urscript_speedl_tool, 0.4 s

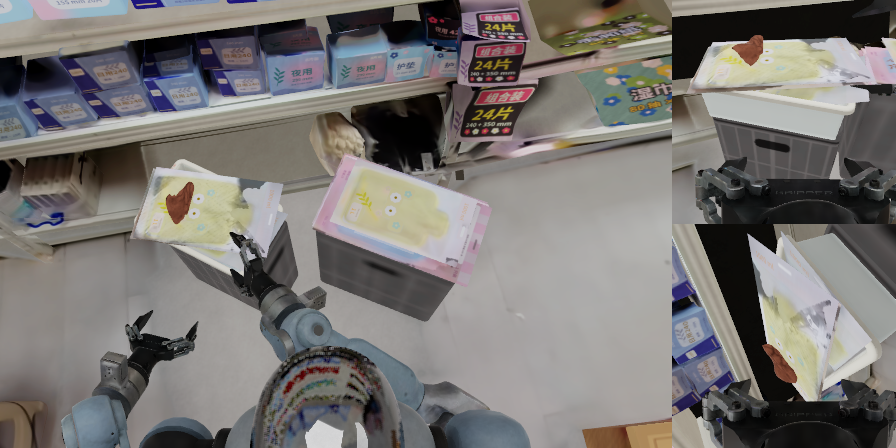R -230 1061 393, -60 39 70, -10 83 -55, 97. L -350 1114 263, 20 60 78, 97 -2 -23, 104. Camera 1676, 0 92 40, 100 0 0

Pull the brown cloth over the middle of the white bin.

speedl(in_tool([-0.003, -0.005, -0.004, 0.01, -0.01, 0.01]), a=5) # right
rq_move(0) # right
speedl(in_tool([0.000, 0.000, 0.000, 0.00, 0.00, 0.00]), a=5) # left
rq_move(0) # left
